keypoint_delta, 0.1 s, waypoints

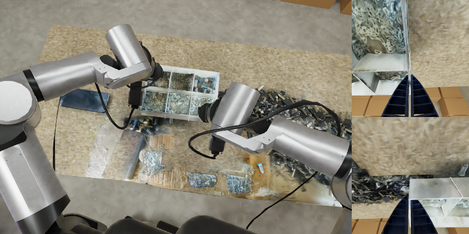R 144 751 294, 4 94 34, -99 -1 14, 3. L -84 749 434, 4 94 34, -99 0 12, 3. Camera 845, 2 94 35, 100 -2 0

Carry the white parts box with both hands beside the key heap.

R510501482498500499507500498 L509502481506501499497501500
